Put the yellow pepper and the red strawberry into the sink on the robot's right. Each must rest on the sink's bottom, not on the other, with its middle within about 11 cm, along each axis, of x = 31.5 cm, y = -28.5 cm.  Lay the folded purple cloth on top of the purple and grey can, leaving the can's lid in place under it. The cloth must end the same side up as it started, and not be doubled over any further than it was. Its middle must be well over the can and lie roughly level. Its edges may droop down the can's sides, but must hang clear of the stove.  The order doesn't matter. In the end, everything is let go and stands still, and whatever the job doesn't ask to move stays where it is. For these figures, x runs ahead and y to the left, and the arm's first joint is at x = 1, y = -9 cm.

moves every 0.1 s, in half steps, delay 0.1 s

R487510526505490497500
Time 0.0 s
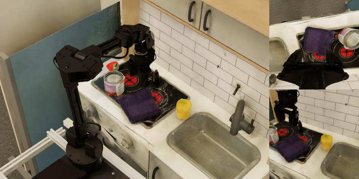C545 R501727488498600493444505583051

R477520549511480492500
R475520550511478492500
R471522550508478493500
R470526557511480494500
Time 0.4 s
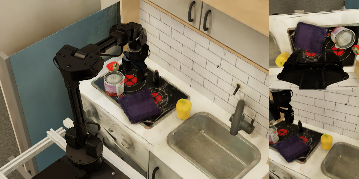C545 R498728496503600500436502577051

R464530563511478494500
R476520543506484494500
R476520543506484494500
R474522557510482492500
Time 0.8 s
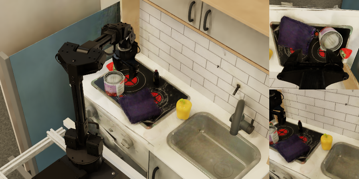C545 R491733505505600506428500569051

R467528564510478492500
R478520544506484494500
R478520544508484493500
R477522554511482492500
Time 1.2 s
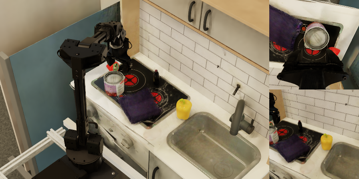C545 R486737515507599513420498561051

R472524554508482493500
R478522544505484493500
R485522535506488494500
R489520529504492495500
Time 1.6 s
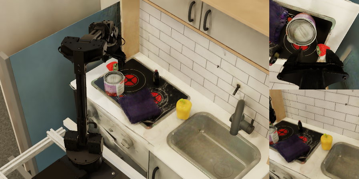C545 R481741524510598519415498552051

R493518524503494496500
R495516521503494496500
R499514519
R500512516503496496500
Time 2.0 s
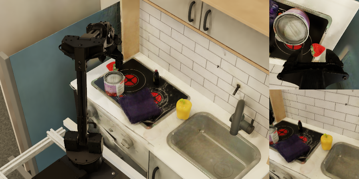C545 R479744528510597521413499549051

R498510517504496498500
R498510517504496498500
R500512516503496496500
R501508511
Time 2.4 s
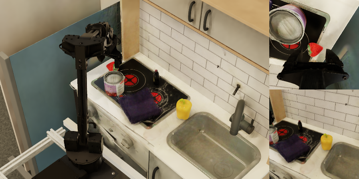C545 R478746530510597522412499548051

R504504507
R506500506
R506502506
R506502506
R506500506
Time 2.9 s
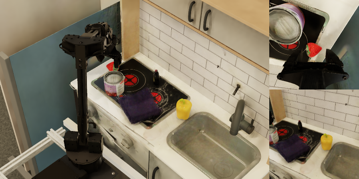C545 R478746531511597522412499547051

R504500503
hold
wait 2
R503506501
R504512503
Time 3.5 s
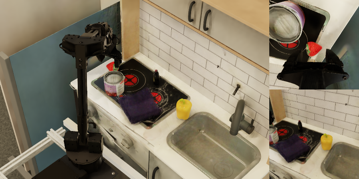C545 R478746531511597523412499547051

R504516503
R505516502
R507514501
R505514502
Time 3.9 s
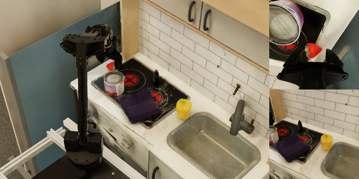C545 R478749532511597523411499546051

R506516503
R505514502
R505514502
R505514502
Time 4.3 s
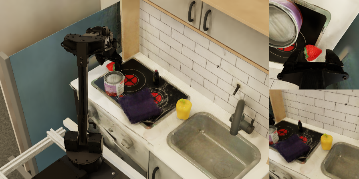C545 R478752533511597523411499546051

R505516502
R505514502
R508514502
R506514503
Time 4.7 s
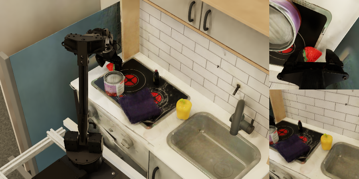C545 R478754533511597523411499546051

R508514502
R507512501
R506508499
R507502501
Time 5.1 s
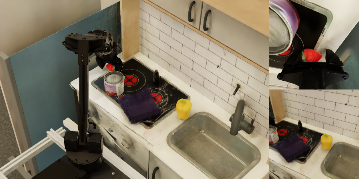C545 R478757534511597523411499546051

R506500499
R508500498
R508500498
R508500498
R506500499
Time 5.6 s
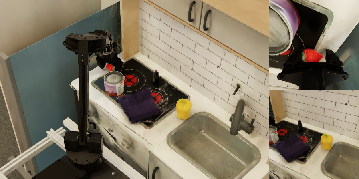C545 R479757534511597523411499546051

hold
hold
hold
R500500500500500500460
R500500500500500500460
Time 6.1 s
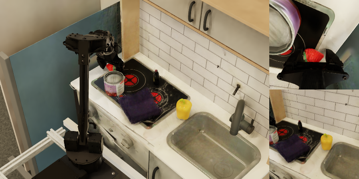C545 R479757534511597523411499546046

R500500500500500500460
R500500500500500500460
R500500500500500500460
hold
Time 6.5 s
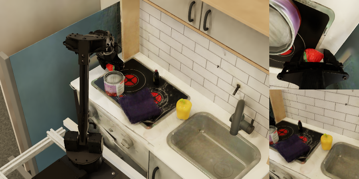C545 R479757534511597523411499546040

R499476498
R500452500
R503430494
R507414492
R514428476
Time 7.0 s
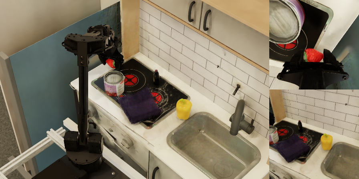C545 R480747533512597522411501545040

R523448462
R514470472
R505488488
R496494497
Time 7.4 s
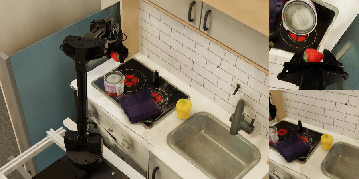C545 R484740529513596524411501545040

R494496497
R494498497
R496498497
R496498497
hold
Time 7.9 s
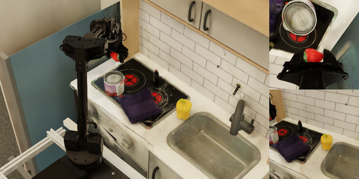C545 R483740529512596524411500545040

hold
hold
hold
R513500474500506500490
R529500448500512500490
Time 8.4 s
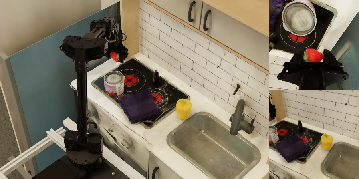C545 R483740528512597523411500546040

R534498450503512501490
R539494451504512500490
R542496443504512498490
R543496438504514498490
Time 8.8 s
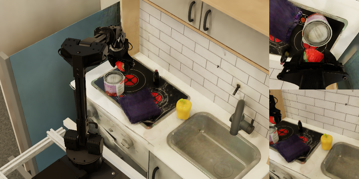C545 R489740517513597521414500552040

R531496460504510500490
R531496460504510500490
R537498448502512499490
R543496438502514499490
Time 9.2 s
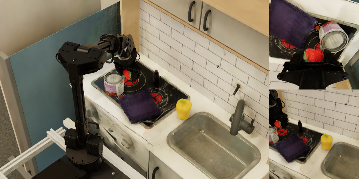C545 R495740506513597520418499557040

R533496459504510498490
R533498457504512498490
R537500448504512498490
R545498437504514498490
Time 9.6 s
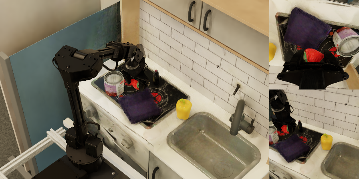C545 R501741496514597519421499562040

R533498457504512498490
R537502459503512496490
R544506451501512497490
R552508440502516499490
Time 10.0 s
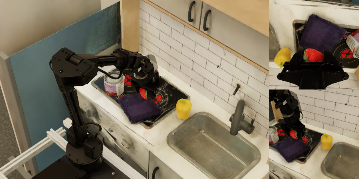C545 R507741487516597519425499566040

R541506457502514499490
R542508461501514497490
R551514456501512497490
R560518447502516499490
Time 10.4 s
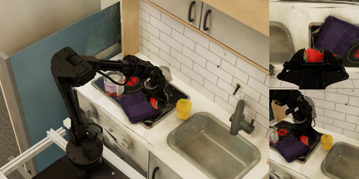C545 R515742478518596519429499571040

R541518459500514500490
R542516461500512500490
R551518456500510500490
R560522447500516500490
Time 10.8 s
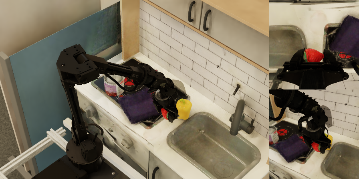C545 R523745470518597518434499575040

R544518460500514500490
R544516460500512500490
R553518455499512498490
R560522447499516498490
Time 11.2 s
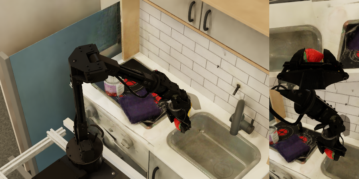C545 R532748463519597517439498579040

R541518462500512500490
R541520462500508500490
R551524456
R558532448500506500490
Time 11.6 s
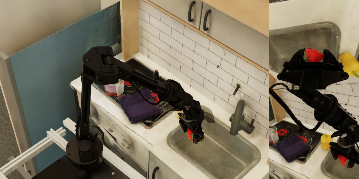C545 R541751455521597516442499582040

R540524460498508501490
R532540476498506501490
R533556484
R532564487
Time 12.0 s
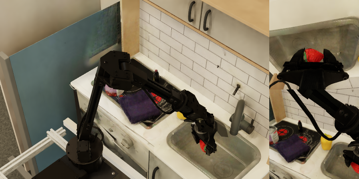C545 R550758449521596515444499583040

R525550487
R517542493
R512538498
R510536501
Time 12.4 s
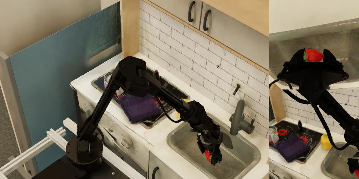C545 R553765448521597515445499583040

R508530502
R508524502
R508520502
R506518503
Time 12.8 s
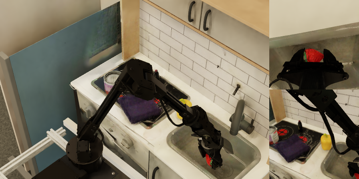C545 R554770448520597515446498584040

R506520503
R506520503
R506516503
R504510503
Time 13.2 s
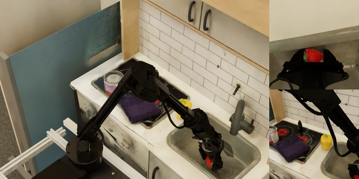C545 R554773448520597515446498584040

R504504503
R504504500
R504504500
R504504503
R503504501
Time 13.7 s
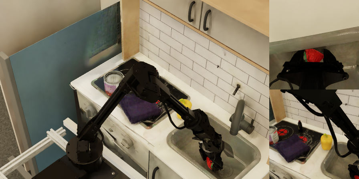C545 R555773448521597515446499584040

hold
hold
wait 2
R501500502500500500514
R500500500500500500511
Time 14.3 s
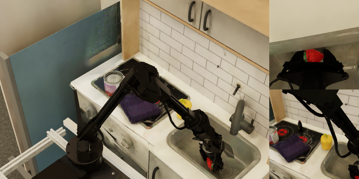C545 R555774448521597515446499584040

R500498500500500500510
hold
hold
hold
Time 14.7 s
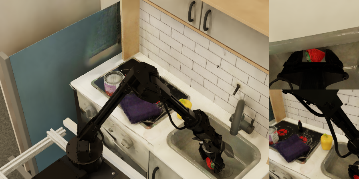C545 R555774448521597515446499584050

hold
R492462493
R483422489
R471392497
R458384507
R445392528
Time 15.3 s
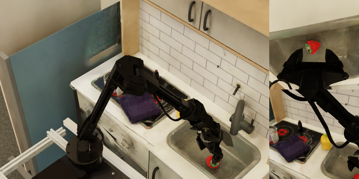C545 R551760448521597516446498584050

R435404547
R444428560498494496500
R458448564498492496500
R461458562499494498500
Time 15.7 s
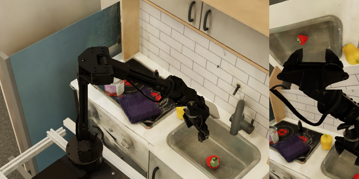C545 R541743456522596515449498586050

R469472544498492501500
R479482550497492499500
R483486561
R483486569498494501500
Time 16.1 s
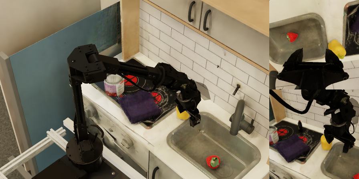C545 R536739465522596515449498586050

R486488558497492499500
R490496544497494499500
R492506536
R494508531496494502500
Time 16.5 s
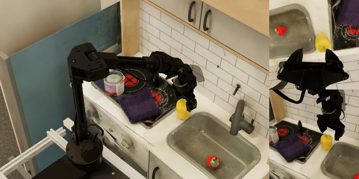C545 R535736476523596516448498586050

R493508524496496502500
R494506519
R495506516
R497506515
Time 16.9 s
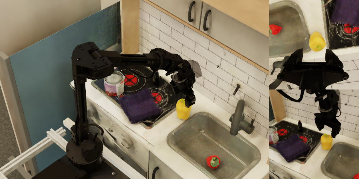C545 R534737480522596516448498585050

R497504515
R497504515
R496504509
R495504503
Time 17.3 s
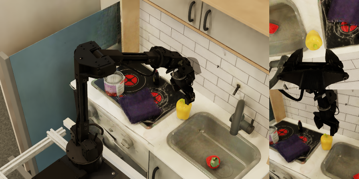C545 R534737483522596516448498585050

hold
R497504499
hold
hold
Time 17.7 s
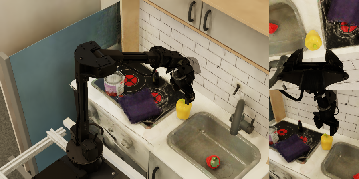C545 R534737483522596516447498585050

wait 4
R500506500
R500512500
R501514502
R504514503
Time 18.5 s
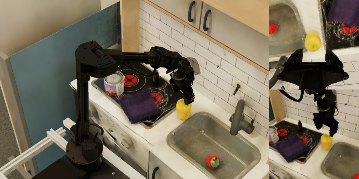C545 R534739483521597515447499585050

R504516503
R501516502
R501516502
R503516501
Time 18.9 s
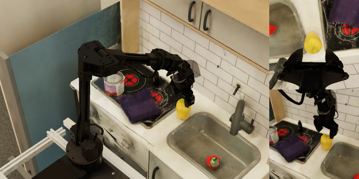C545 R534741484521597515447499585050

R504516503
R501512502
R500504500
hold
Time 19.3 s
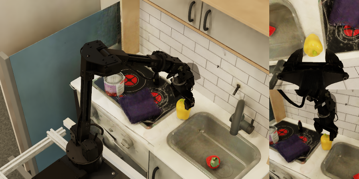C545 R534744484521597515447499585050

hold
hold
R501500502502500499460
R501500502502500499460
R501500502502500499463
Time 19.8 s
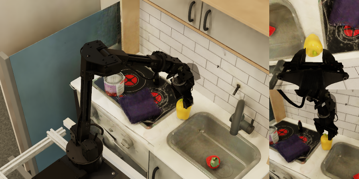C545 R535744484522597515447499585017

R501500502500500500483
R500500500500500500492
R500500500500500500493
R500500500500500500493
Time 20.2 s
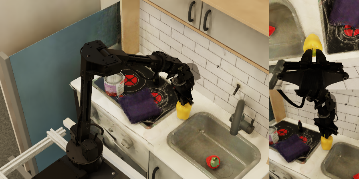C545 R535744484522596515447499585007

R500500500500500500493
R502480492
R506458485
R512464480
R515476481
R511486478
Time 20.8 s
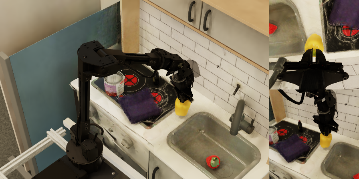C545 R534740483521597514444500583006

R509488479
R510488481
R510488481
R508488482
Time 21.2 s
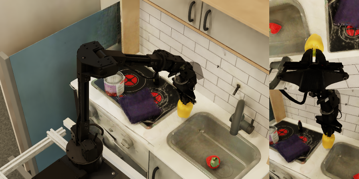C545 R536740480521597514444500583005

R507490487
R505492493
R504492495
R503492496
